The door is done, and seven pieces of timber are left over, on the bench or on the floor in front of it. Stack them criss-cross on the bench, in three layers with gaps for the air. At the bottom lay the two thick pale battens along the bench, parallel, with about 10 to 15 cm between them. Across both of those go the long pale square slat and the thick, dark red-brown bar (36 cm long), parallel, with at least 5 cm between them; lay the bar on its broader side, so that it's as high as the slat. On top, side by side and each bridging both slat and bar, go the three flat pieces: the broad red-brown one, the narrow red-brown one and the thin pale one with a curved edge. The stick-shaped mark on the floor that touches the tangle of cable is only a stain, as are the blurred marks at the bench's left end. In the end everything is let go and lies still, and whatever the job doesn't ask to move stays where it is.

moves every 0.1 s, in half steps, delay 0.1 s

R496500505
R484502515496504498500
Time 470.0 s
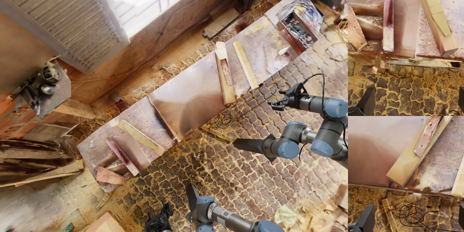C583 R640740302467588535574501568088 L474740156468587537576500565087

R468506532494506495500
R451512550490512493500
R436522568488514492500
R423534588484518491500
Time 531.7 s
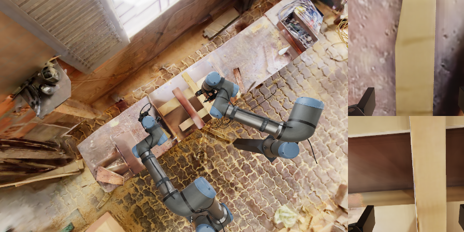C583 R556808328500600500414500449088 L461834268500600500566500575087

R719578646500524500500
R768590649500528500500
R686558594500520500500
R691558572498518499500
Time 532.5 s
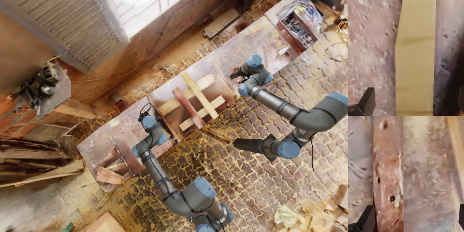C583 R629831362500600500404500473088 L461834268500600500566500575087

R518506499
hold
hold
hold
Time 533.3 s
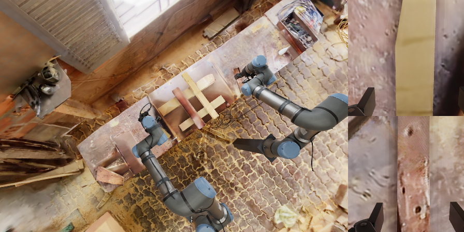C583 R634834362500600500403500475069 L461834268500600500566500575087

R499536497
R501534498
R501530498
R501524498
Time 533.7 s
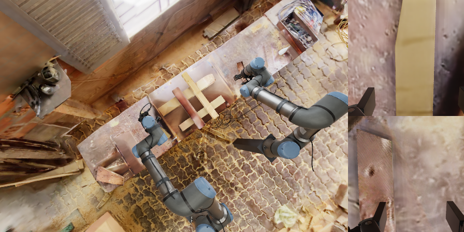C583 R634840362500600500403500475066 L461834268500600500566500575087

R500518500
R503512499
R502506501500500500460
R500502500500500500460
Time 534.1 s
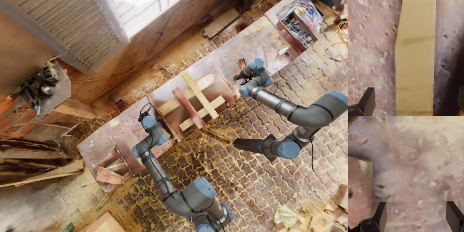C583 R634842362500600500403500475065 L461834268500600500566500575087

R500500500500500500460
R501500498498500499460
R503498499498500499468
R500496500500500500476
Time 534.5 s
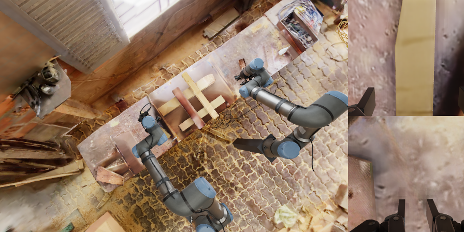C583 R634842362500600500403500475019 L461834268500600500566500575087

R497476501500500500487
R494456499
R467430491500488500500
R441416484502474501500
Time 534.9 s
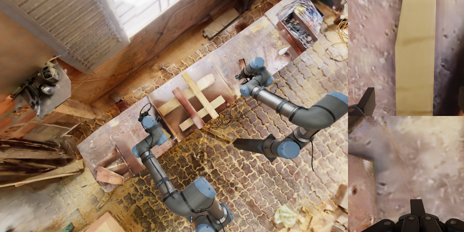C583 R634837361500600499403500474001 L461834268500600500566500575087

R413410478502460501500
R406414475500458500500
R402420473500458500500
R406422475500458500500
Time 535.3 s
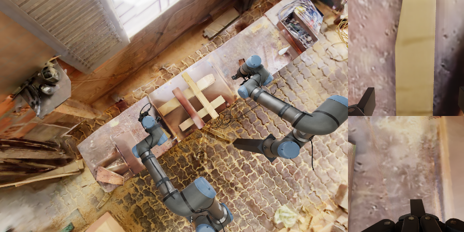C583 R617820357500600500413500450001 L461834268500600500566500575087

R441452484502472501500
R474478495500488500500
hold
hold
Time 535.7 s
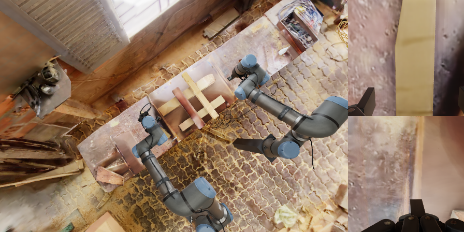C583 R609814355500600500420500440001 L461834268500600500566500575087

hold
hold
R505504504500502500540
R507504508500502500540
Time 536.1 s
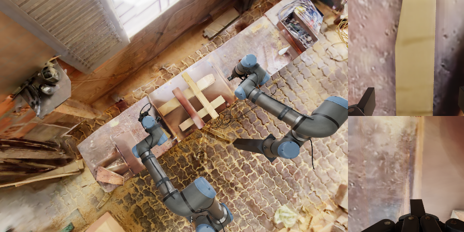C583 R610814355500600500420500440001 L461834268500600500566500575087

R511506509500504500540
R509506509500502500540
R507506508500502500540
R508506506500502500540
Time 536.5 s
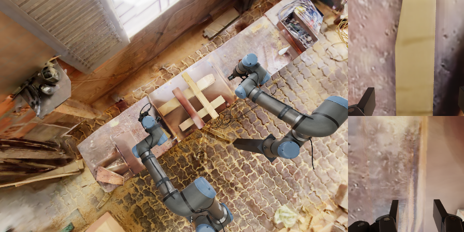C583 R611815356500600500419500442046 L461834268500600500566500575087

R508504506500502500536
R506504505500502500523
R507504503500502500510
R505504502
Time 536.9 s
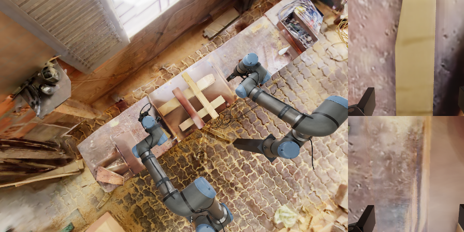C583 R612816357500600500418500443088 L461834268500600500566500575087

R505504502
R504504502
R505504502500502500500
R505504502
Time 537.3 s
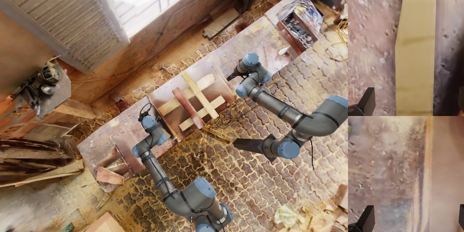C583 R613816358500600500418500443088 L461834268500600500566500575087

R505504502
R505504502
R505504502500502500500
R505506502
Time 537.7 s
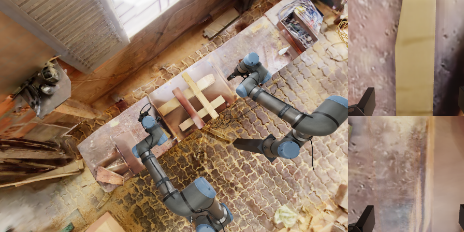C583 R614816358500600500417500444088 L461834268500600500566500575087

R505506502
R505506502
R505504502498502499500
R504504502
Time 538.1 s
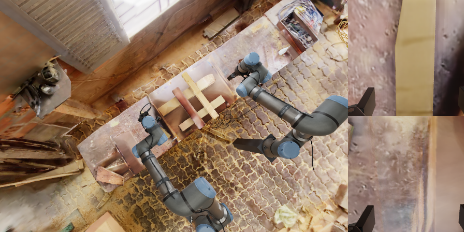C583 R615817359500600501417500445088 L461834268500600500566500575087

hold
hold
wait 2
R533518533500512500500
R615558605500540500500
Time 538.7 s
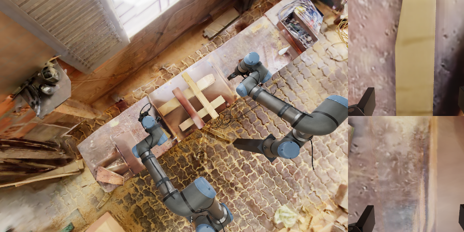C583 R616818360500600500416500446088 L461834268500600500566500575087

R698598663500566500500
R656576621500550500500
R613554576500534500500
R541518525500512500500
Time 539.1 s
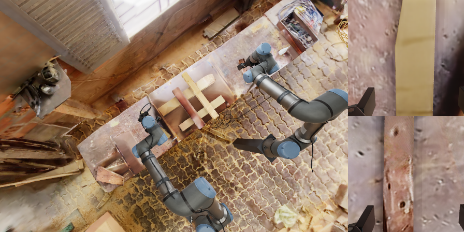C583 R641830381500600500404500473088 L461834268500600500566500575087

R534514522500510500500
hold
hold
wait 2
R500512496500498500477
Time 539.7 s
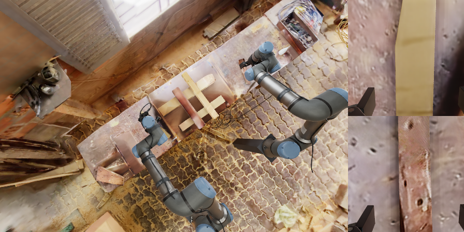C583 R646832384500600500403500478088 L461834268500600500566500575087

R501522494500496500477
R500532491500496500478
R501534494500498500494
R500536496
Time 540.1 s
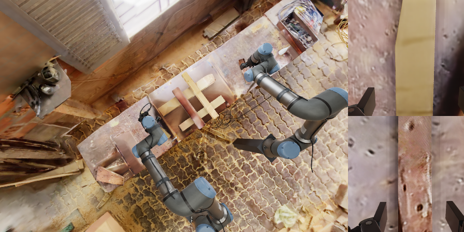C583 R646836383500600500403500476065 L461834268500600500566500575087

R501534498
R501528498
R501522498
R501516498
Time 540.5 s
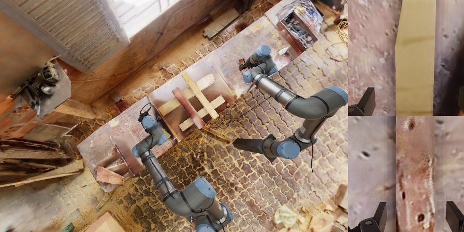C583 R646841383500600500403500476065 L461834268500600500566500575087

R501512498
R501506498500500500460
R501502498500500500460
R501500498500500500460
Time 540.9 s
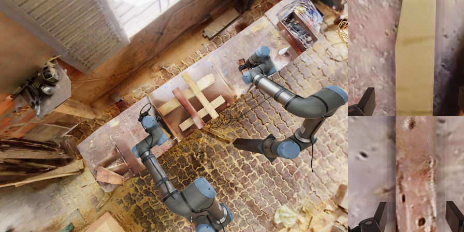C583 R646842383500600500403500476057 L461834268500600500566500575087

R501498498500500500460
R501496498500500500460
R501494498500500500460
R498474499500500500460
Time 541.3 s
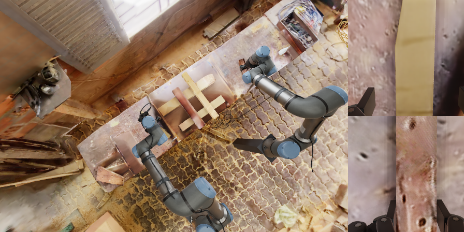C583 R646842383500600500403500476044 L461834268500600500566500575087

R495454498
R468426488500486500490
R444414479500474500490
R417408469502460501490
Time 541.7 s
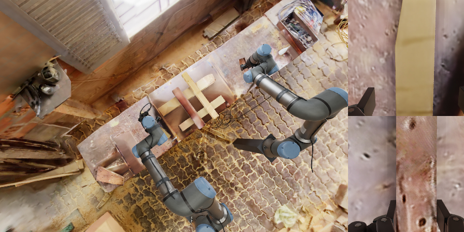C583 R643834381500600499404500472044 L461834268500600500566500575087

R410412466502458501490
R406416461502456501490
R409418463500458500490
R443448476502474501490
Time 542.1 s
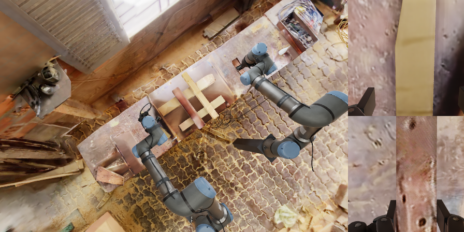C583 R627819374500600500415500448044 L461834268500600500566500575087

R476476491502488501490
hold
hold
hold
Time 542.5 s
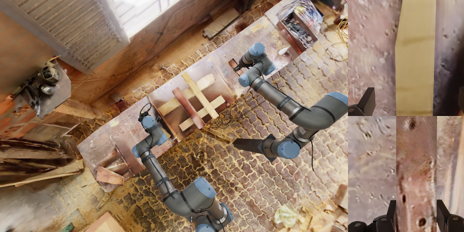C583 R622815372500600500420500441044 L461834268500600500566500575087

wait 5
R491498500500498500490
R463496499500486500490
R420492497500468500490
R378492488500450500490
R344490480500436500490
R316490465500424500490
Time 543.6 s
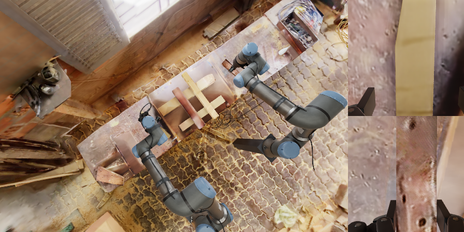C583 R607813371499600501434500425044 L461834268500600500566500575087

R297490449498416499490
R285492431498410499490
R284492415500408500490
R289494399500408500490
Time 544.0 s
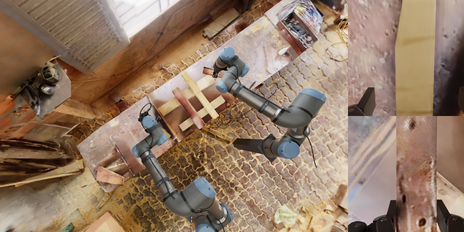C583 R572810362499600500480500402044 L461834268500600500566500575087

R303494388500412500490
R320496385500418500490
R345498387500426500490
R373500398500438500490
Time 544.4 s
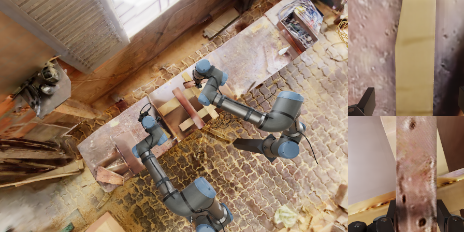C583 R537808343499600500534501406044 L461834268500600500566500575087

R408502418500452500490
R443504447500472500490
R474504475498488499490
R492504494
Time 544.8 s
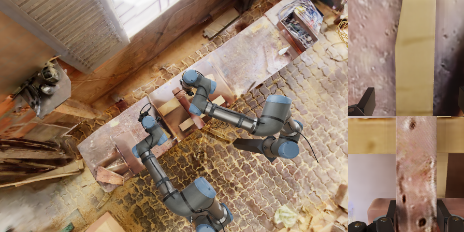C583 R522808330498600500558501418044 L461834268500600500566500575087

hold
R500504500
R498504499
R498504499
hold
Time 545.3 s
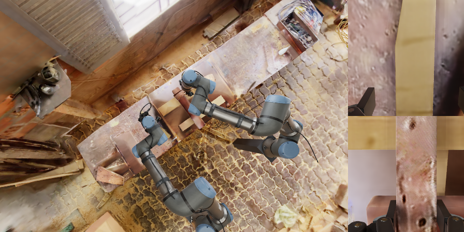C583 R521808329499600499558500419044 L461834268500600500566500575087

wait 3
R500504500
R500508500
R500516500
R501522498
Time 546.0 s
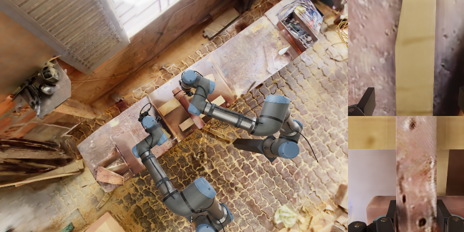C583 R521809329499600499558500419044 L461834268500600500566500575087

R501522498
R501520498
R500514500
R500510500
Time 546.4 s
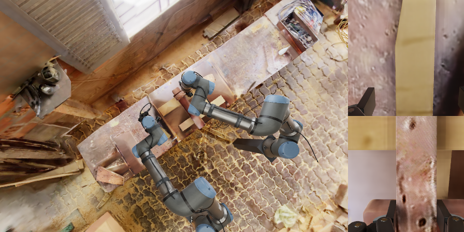C583 R521812329499600499558500419044 L461834268500600500566500575087

R500506500500500500516
R500504500502500501516
R501504498500500500516
R503502499500500500512
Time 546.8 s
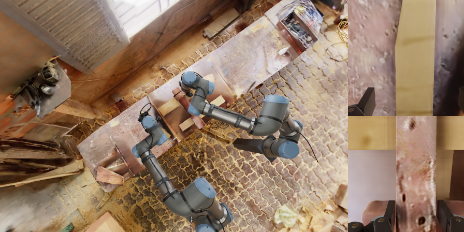C583 R521814329499600499558500419054 L461834268500600500566500575087

hold
hold
R502476501
R504454502
